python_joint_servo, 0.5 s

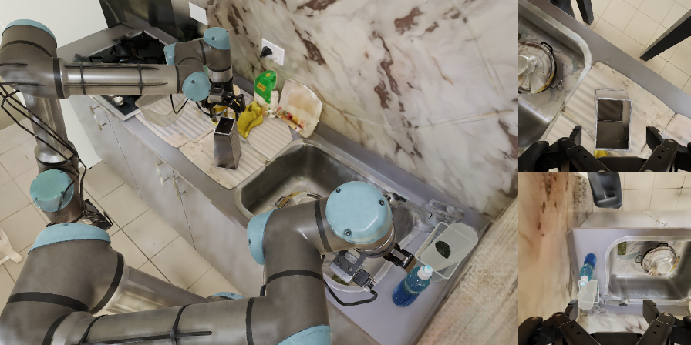R joints 44 -127 109 -96 -71 -41, 371 -455 662, 49 -5 -87, 3 100 -4, 87. L joints 62 -77 90 -103 -90 -60, 573 232 452, 0 0 -100, -54 84 0, 88. Camera -42 -522 1297, 47 44 -77, 69 -72 0
right.servo_j([0.765, -2.214, 1.909, -1.668, -1.245, -0.720])
right.gripper.move(0.087)
left.servo_j([1.086, -1.342, 1.573, -1.803, -1.576, -1.053])
left.gripper.move(0.088)

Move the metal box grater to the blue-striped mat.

left.servo_j([1.089, -1.321, 1.641, -1.894, -1.576, -1.023])
